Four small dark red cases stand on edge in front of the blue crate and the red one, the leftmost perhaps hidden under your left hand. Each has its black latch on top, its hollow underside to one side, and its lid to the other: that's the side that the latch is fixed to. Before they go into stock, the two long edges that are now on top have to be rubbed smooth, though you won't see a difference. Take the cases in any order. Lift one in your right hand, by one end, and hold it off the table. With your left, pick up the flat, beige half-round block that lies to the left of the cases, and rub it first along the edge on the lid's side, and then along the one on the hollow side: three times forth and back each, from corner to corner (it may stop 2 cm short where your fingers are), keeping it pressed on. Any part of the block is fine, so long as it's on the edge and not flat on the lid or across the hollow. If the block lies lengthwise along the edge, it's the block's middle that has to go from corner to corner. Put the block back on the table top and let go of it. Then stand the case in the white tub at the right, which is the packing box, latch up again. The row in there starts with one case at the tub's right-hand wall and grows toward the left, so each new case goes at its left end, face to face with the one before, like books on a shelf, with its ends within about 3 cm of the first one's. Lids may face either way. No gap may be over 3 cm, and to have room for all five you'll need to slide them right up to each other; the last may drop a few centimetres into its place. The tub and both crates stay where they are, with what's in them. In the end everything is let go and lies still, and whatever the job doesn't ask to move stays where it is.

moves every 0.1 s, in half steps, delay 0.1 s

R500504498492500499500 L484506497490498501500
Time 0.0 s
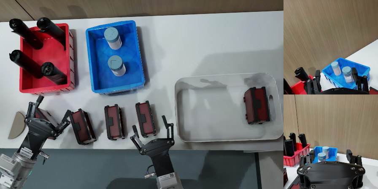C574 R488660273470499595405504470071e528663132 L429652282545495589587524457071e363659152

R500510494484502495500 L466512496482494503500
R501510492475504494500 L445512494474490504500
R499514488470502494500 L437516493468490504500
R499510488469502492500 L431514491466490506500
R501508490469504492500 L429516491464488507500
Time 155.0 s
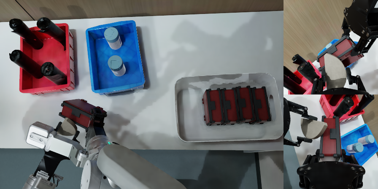C574 R449664274463578551468540414046e538595198 L429669270539513591581543460046e343616188

R504500502 L442500524496494504500
R504500504 L455500519496494504500
R504500504 L492498503496496502500
L516496493496496502500
L551494480496498502500
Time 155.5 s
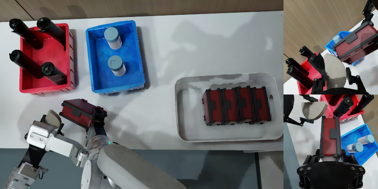C574 R449664275463578551467540415046e538595198 L421670274534518592581544462046e339613186

L566490475496498502500
L576490470e532526520
L574492471496500500500e535530517
L558498476494498500500
R496500496 L549496480
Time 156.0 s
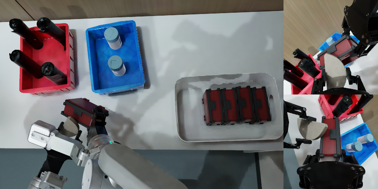C574 R450664275464578551467541415046e538595198 L437668268531522593582544463046e346617190

R496500496 L514498495496498500500
R494500496 L488500505492498501500
R494500496 L457502517492496503500
R498500496 L434504527494494504500
L451500522
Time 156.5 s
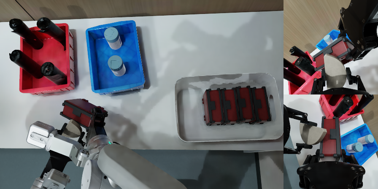C574 R449664275463578551467541415046e538595198 L434669269529527592582543462046e346617190

R504500504 L457498519
R504500504 L459500517498498500500e476496480
R504500504 L451502520498496502500
L471502512
L477500510498498502500
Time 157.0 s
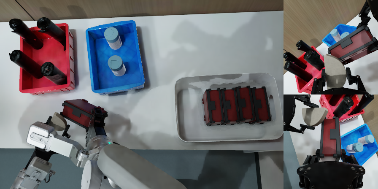C574 R449664274463578551467540415046e538595198 L424669273526530592582543463046e340614186

L479500510496498502500
L477498512496496502500
L486498507
L490496499
L489496493
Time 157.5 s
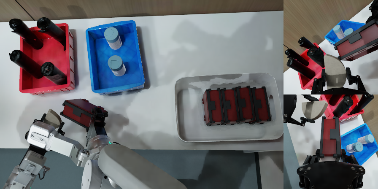C574 R449664275463578551467541415046e538595198 L420670275524532592582543463046e339613185

L487494489
L489494489
L489496491
L494496494
L496498498
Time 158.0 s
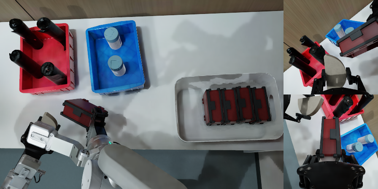C574 R449664275463578551467541415046e538595198 L418669272524532591582543463046e336612183

hold
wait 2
R500500500500500500490 L478508504494496498490
L458516505486492495490
R500506498498504504490 L446524508477486490490
R500514498495506508490 L447528510473484488490
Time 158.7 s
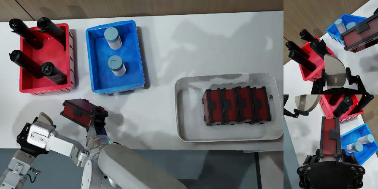C574 R450664275463578551467540415046e539595198 L413672273522539590585538463045e335610181

R500524494491510515490 L455530511471484488490
R500528494491512517490 L461530511471482488490
R502534494489514519490 L467528510471482488490
R501534492487514519490 L471530508471484488490
R504536494487516519490 L473532508473484488490
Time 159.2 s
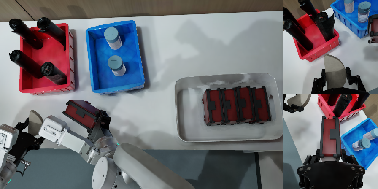C574 R450671274457576549452527416046e541602196 L401682274514563577594516470045e333609180

R502536494489514521490 L475538508473484488490
R501538492489514521490 L476552508473484488490
R504540494489516519490 L478562508473484490490
R500526496493510511490 L488542503484492495490
R500532494493508511490 L496542502492496497490e512528503
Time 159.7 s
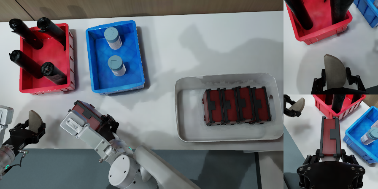C574 R451679273452573548440513421046e543610193 L396693275511577563598502480045e336611182

R500538496491512517490 L498560500494496496490e516536503
R502536494491508511490 L498552496494498498490
R502544496495506508490 L502540496
R498560496495506510490e491544489 L502542500
R499552490494504504490e493536490 L502534496
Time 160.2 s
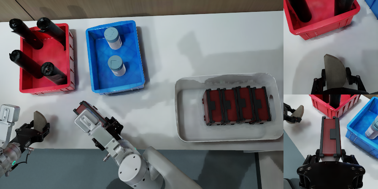C574 R451687273448571548434502425046e543615192 L395703276511578561598500482045e338616184

R496542494 L502522500
R494542500 L505518508
R498548494 L505520508
R498540494 L504520506
R496526496 L504520504
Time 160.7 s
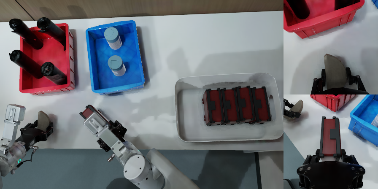C574 R451698272448571548432501426046e541622191 L395709278511578561598500482046e341618185

R496522494 L504518502
R496512496500500502514 L504512498
R496506496500500502513 L504508496
R498504496498500500510 L502508494
R498504496 L502508494
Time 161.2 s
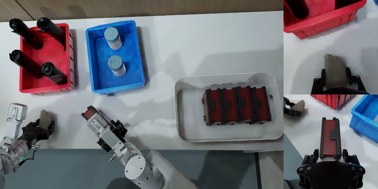C574 R451701272448571548432500426056e540623191 L395710279511578561598500482045e342619186

R496502496 L504506494
R498502496 L502506494
L502506496
R500502498496500496500 L502496496
R500502498491500491500 L502486496
R500498502487498483500 L498470500
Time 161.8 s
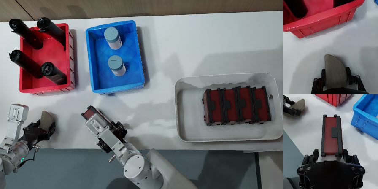C574 R451703271449573546432499426056e539623191 L396711277511579560598500482045e342619186

R502500502485500481500 L495458510
R500496504491500489500 L497466512
R502500502491500489500 L497470512
R504502500489500489500 L497470510
R498498502491500491500 L497468512
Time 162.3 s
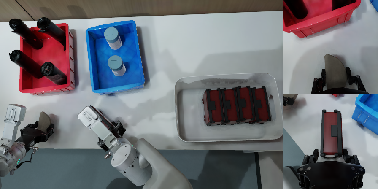C574 R451703271459583537433500426056e534620196 L396706276511580559598500481045e340617185

R502500502493500490500 L497472510
R502500500493500490500 L495474510
R502500500493500490500 L495472510
R502500500493500492500 L497472512
R502500500496500496500 L497478512
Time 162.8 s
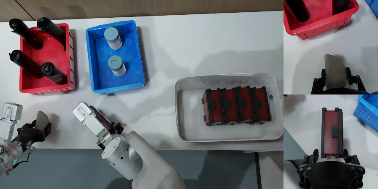C574 R451703271466589531433500426056e529618198 L396702276511580560598500481045e339616184

L497484510
L497486510
L497486510
L497486510e498506494
L497488510e498506494
L498496504
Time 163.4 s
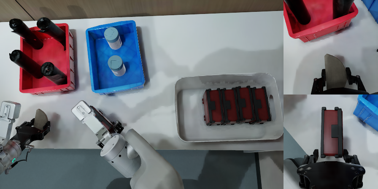C574 R452703271466589531433500426056e528618199 L396701277511579560598500482045e339616184

L498496502
L498496502
hold
hold
hold
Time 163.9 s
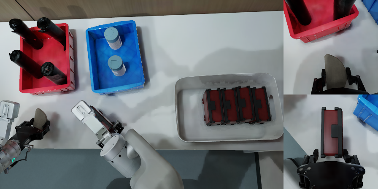C574 R452703271466589531433500426056e528617199 L396700278511579561598500482045e339616184

hold
R502500504
R502500506
R502500506500500498460
R500500504502500500460
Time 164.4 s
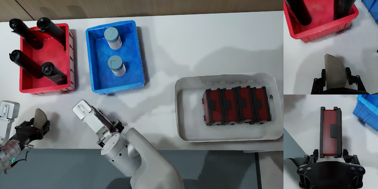C574 R452703271466589530433500426051e528617199 L396700278511579561598500482045e339616184

R500500502502500500460
R502500500500500500460
R502502500500500500460
R500488500 L500486500508504499490
R500476500 L500472502514508501490
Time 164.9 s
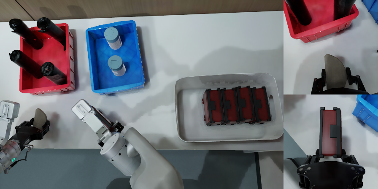C574 R452703271467589530433500426046e528617199 L396699278511578562598501481045e338616183

R498458502502500500490 L500460498522512502490
R498446506504498498490 L502450498528516504490
R498438506508492495490 L504450494528516504490
R497432508512490493490 L506454494528516502490
R499438508513488491490 L507458491528516502490
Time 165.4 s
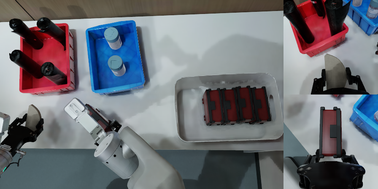C574 R452692272468589532435504424046e530612200 L396687279518562577595509471045e333613178

R497446508513486491490 L507462489528516504490
R498454506513486489490 L511464489528516504490
R498458504513486489490 L513466489528516504490
R496460504513486491490 L515468487528516504490
R498460504513486491490 L515472485528518502490
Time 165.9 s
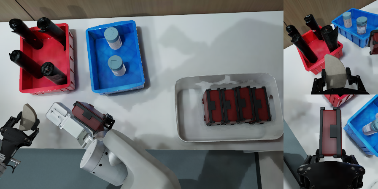C574 R451680273472588539446519418046e531605201 L399676277528539588589523461045e329611172

R498460504511486489490e498454504 L517474485528518502490
R498460506511486489490e496450504 L515476487528516504490
R497456508513486489490 L523478486528514504490
R496460504513486489490 L527478486528514504490e506522496
R496470502512488493490 L541488487524514502490e510526503
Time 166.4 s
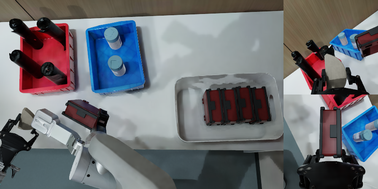C574 R451671274475586545458533415046e532596202 L405667274541515590582537456045e328613170

R498480502508492495490 L539496491516510501490
R500486502504496496490 L540498493512508501490
R498486502504496498490 L530498496510506501490
R498490500e496476500 L526504496
R500492500502498498490e496476500 L522506496
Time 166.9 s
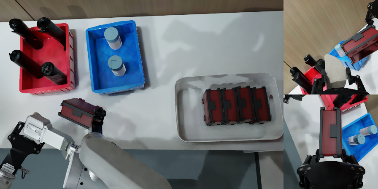C574 R450667275475584548465538415046e531592202 L413665272547504588578545456045e331617172

R500490504 L520506497
R498492502502498498490 L518506499
R500494502502498498490 L518506499
R500494500502498498490 L518506499
R498496500 L514504497
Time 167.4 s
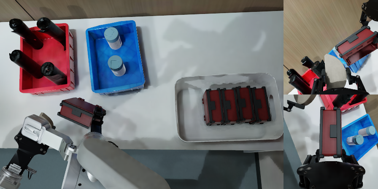C574 R451665275476584549466540415046e531589202 L417666272548503588578545456045e333619174

L508504497
L504504498
L504502498
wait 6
L508508503498492504506
L517514507495484508500
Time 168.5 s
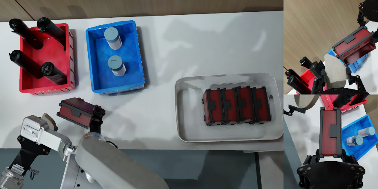C574 R450665275476584549467540415046e531588202 L418666272546504588578545457045e333620175

L520510505496492504500
L515502507
L503502510
L502502506
L514500499498498500500
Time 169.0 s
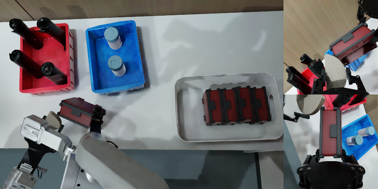C574 R451665275477584549467541415046e531588202 L421669273542507591579547460045e336622178

L525500492
R496498498 L549496480498498500500
R496498498 L562496475496498500500
R496498498 L574494471496498498500
L572494471
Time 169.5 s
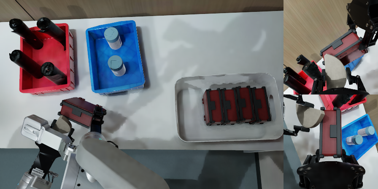C574 R451665275477584549467541415046e531588202 L430668270539510592579547462046e340625180

L560496476496500498500
L543498483496498500500
L508498499e506512496
L485500509496498500500e491502489
L449504522496494502500
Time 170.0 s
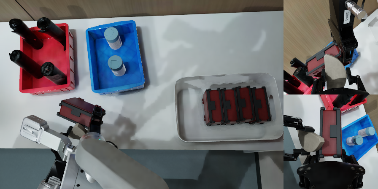C574 R450665275476584549467540415046e531588202 L439668266537512592580546461046e344628182

L434504531496494502500
L426504535496496502500
L424502536498494502500
L438500529498494502500
L455500521496496502500
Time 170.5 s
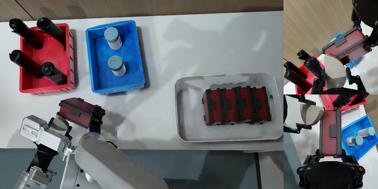C574 R450665275476584549467540415046e531588202 L425669273534516593580546463046e339624179

L489498509498496500500
L514496497498496500500
L547496483498498500500
L564492475498498500500
L574494471e537536513
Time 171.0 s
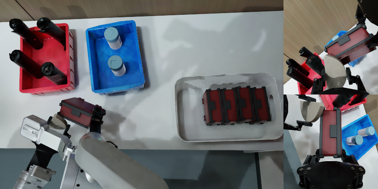C574 R451665275477584549467540415046e531588202 L427669272530518594581547465046e340625180

L574494471498498498500e541538511
L556498476
L545498481496500498500
L506500498496498500500
L485500509496496500500
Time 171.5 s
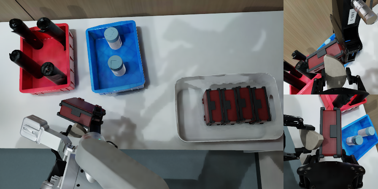C574 R450665275477584549467540415046e531588202 L441668266529521593581546464046e347630183

L452502524496494502500
L436502531
L424502536498496502500
L424504536496494502500
L438500531496494502500
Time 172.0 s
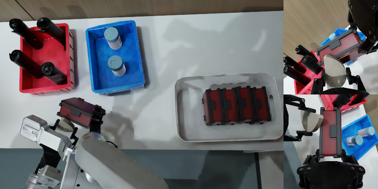C574 R450665275477584549467540415046e531588202 L429670272526524593582546465046e342628181

L454500523498494502500
L489498509498496500500e500508494
L516496495498496500500e512516501
L545496481
L566494473496498498500
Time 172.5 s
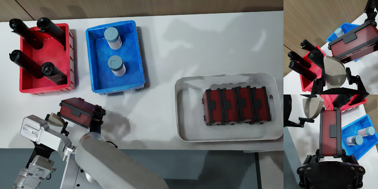C574 R451665275477584549467540415046e531588202 L424670274522527594582546468046e341627180

L572496471
L574492471498500498500
L559496478498498500500
L545496483496498500500
L510500499
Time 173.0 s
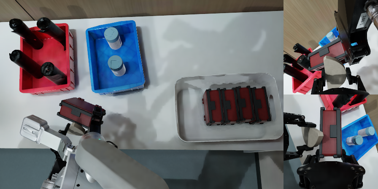C574 R451665275477584549467540415046e531588202 L439669268520529594583546468046e350633184

L483500511496498498500e491504489
L452504524496496500500e473494482
L430506531496494502500
L449504522
L455500521
